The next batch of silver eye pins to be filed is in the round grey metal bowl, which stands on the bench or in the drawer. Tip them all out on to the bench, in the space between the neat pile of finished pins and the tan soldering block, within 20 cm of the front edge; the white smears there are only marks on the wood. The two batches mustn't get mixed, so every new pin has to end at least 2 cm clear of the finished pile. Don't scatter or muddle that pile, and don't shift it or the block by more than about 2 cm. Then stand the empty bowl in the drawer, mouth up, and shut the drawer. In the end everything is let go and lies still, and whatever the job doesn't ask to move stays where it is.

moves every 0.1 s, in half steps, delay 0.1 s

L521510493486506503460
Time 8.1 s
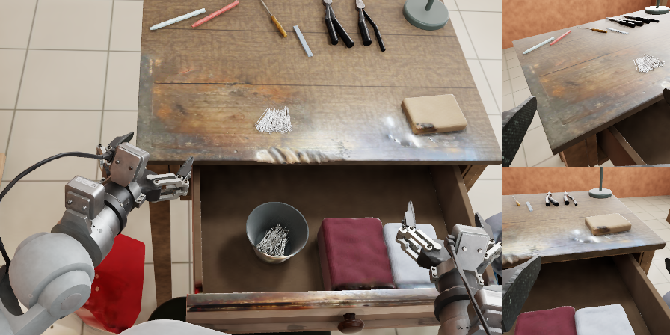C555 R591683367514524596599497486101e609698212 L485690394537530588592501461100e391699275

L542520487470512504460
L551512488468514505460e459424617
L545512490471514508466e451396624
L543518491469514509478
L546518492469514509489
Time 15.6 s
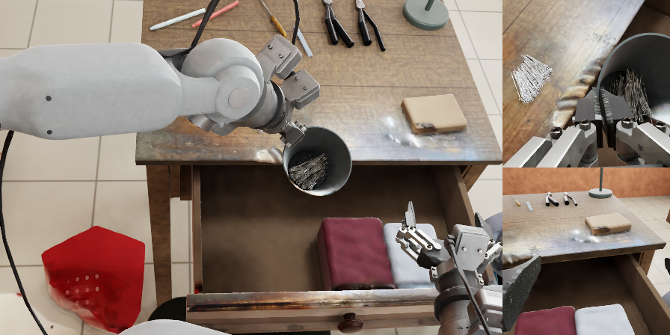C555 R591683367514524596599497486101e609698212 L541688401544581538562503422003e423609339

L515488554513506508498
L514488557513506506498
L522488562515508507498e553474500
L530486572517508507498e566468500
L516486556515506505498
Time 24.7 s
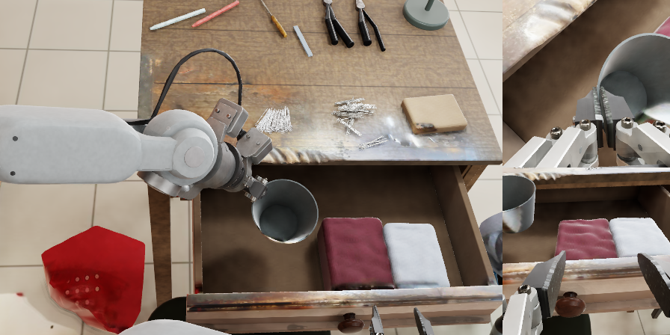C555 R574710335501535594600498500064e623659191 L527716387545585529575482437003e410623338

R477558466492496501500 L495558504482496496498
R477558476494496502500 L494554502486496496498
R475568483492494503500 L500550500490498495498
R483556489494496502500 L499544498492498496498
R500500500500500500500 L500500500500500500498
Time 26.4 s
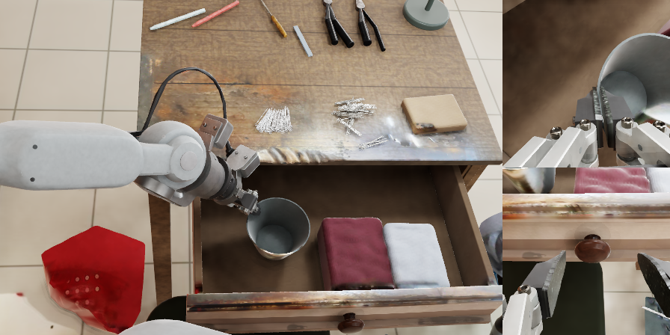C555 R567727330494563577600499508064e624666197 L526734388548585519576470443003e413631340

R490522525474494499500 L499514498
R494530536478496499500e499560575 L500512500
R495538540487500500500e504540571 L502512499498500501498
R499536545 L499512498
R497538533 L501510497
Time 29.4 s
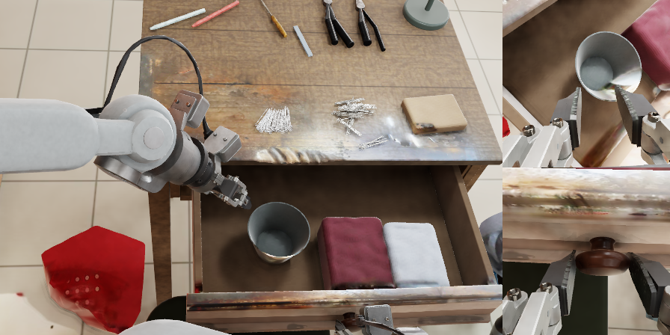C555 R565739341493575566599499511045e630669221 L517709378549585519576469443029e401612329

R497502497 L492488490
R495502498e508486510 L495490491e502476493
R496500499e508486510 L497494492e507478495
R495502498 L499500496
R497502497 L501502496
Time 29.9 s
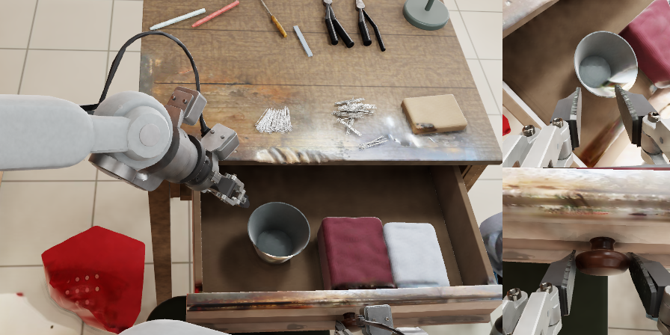C555 R565739340493575566599499511045e631668222 L516707378548585519576469443029e401609328

R497500499 L501502496
R496500499 L499502496
R495502498 L499502496
R497502497 L501502496
R497500499
R496500499 L501502496
R496502499 L499502496
R495502498 L499502496
R497500497
R497500499
R495500521
R495500544
R494500566
R493500575
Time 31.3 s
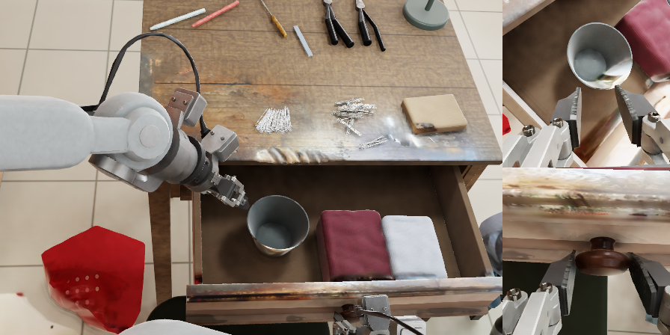C555 R565739346493575565599499512045e630671226 L516707377548586519576469443029e401609328

R494500555e495512553
R494500555e499500556
R494500566
R494498572
R496498572
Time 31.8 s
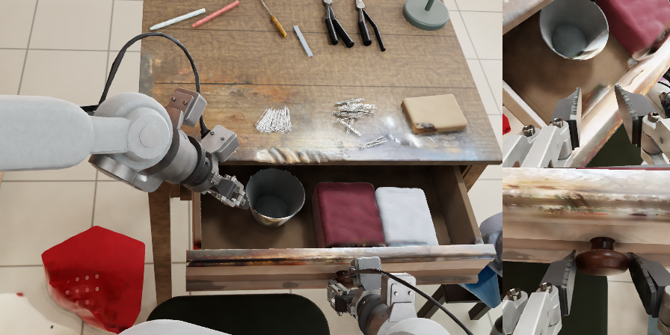C555 R564739361493575565599499512045e627676240 L516707377548586519576469443029e401609328

R495498574e491494569
R496498573e496482572
R496498573
R495498576
R496498572
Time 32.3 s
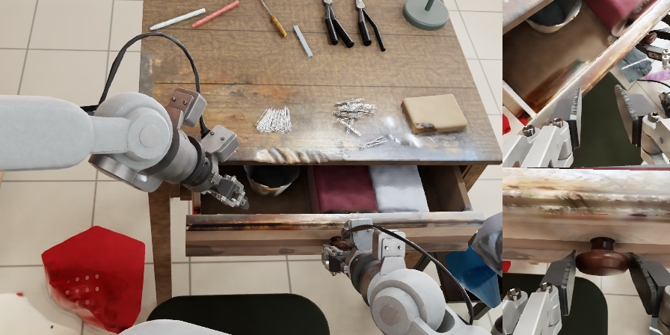C555 R563739381493576565599499512045e624676256 L516707377548586519576469443029e401609328

R496498573e487476566
R497496575e488466572
R498498554
R500496547
R499496551e487474547
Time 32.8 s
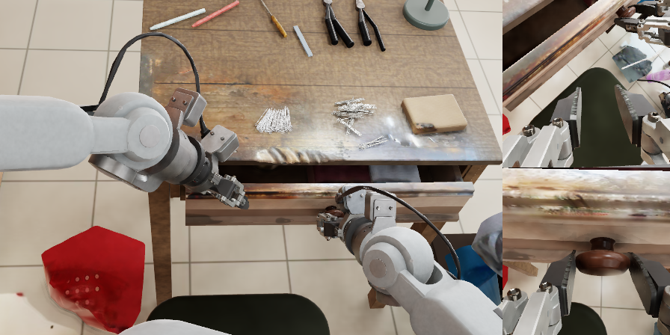C555 R562739395492576565599500512045e620673269 L516707377548586519576469443029e401609328

R498496549e490466548
R501496538
R501496525
R502496516
R501496510500502500517e503476514
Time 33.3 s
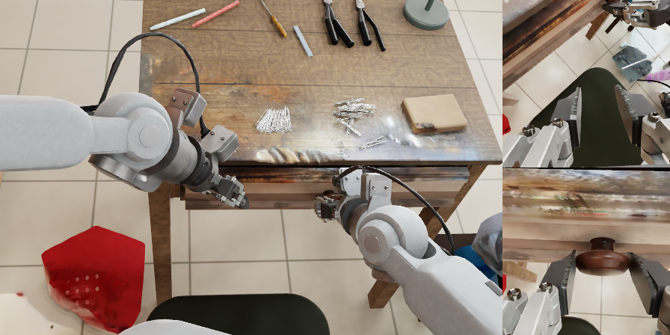C555 R562739402492576565599500512045e618669276 L516707377548586519576469443029e401609328

R502496506500502500517e504476511
R501496504502500499515
R503500501500500500505
hold
hold
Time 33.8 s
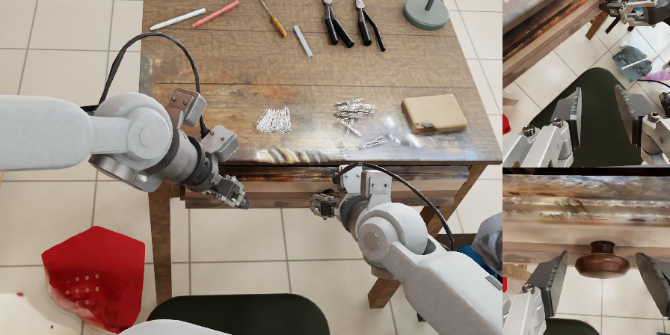C555 R561739403492576565599500512061e619666277 L516707377548586519576469443029e401609328

hold
R504480488
R504460471
R502444463
R497440461e530452477
R496450465e528446484
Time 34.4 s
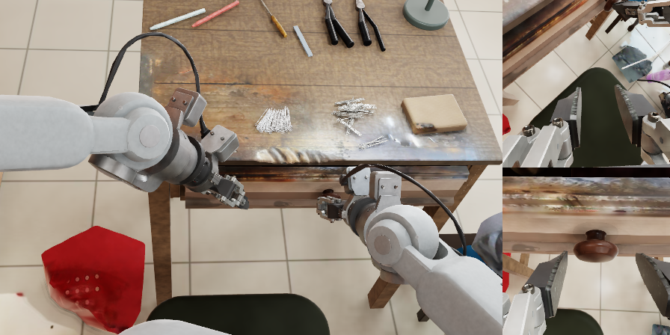C555 R563732397493576565599500511061e622664274 L516707377548586519576469443029e401609328

R499458473
R497478484
R498492494
hold
hold
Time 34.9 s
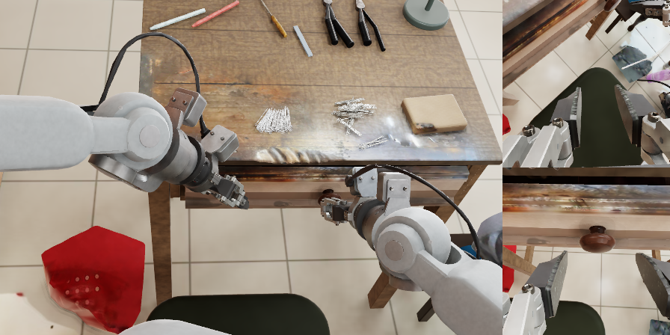C555 R563725393493576565599500511061e625657271 L516707377548586519576469443029e401609328

hold
hold
hold
hold
hold
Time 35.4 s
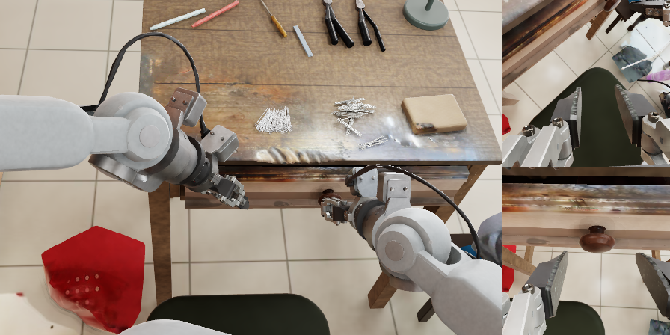C555 R563725393493576565599500511061e625657271 L516707377548586519576469443029e401609328

hold
hold
hold
hold
hold
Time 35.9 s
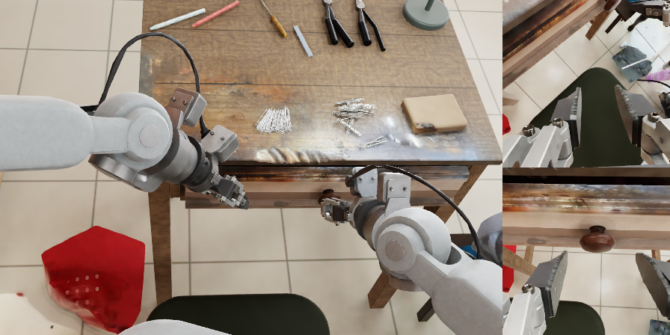C555 R563725393493576565599500511061e625657271 L516707377548586519576469443029e401609328

done
